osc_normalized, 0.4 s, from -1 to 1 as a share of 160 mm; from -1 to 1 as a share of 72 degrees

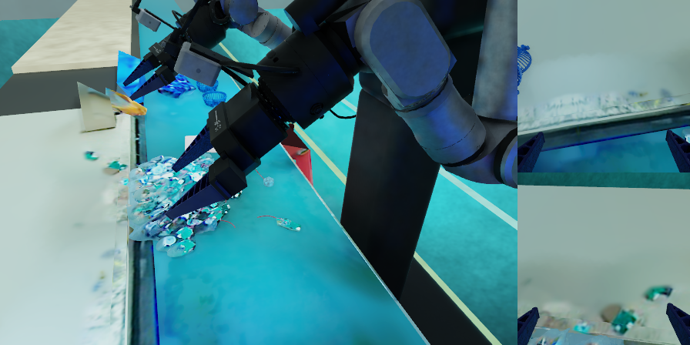R 496 -198 220, 87 14 -47, 15 -99 -2, 103. L 438 234 237, 80 -9 -59, -14 -99 -5, 103. Camera 445 614 481, -24 -82 -52, -96 28 0

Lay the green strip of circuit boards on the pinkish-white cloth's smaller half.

[-0.588, 0.306, -0.021, -0.071, 0.420, -0.003, -1.00, 0.000, 0.000, 0.000, 0.000, 0.000, 0.000, -1.00]
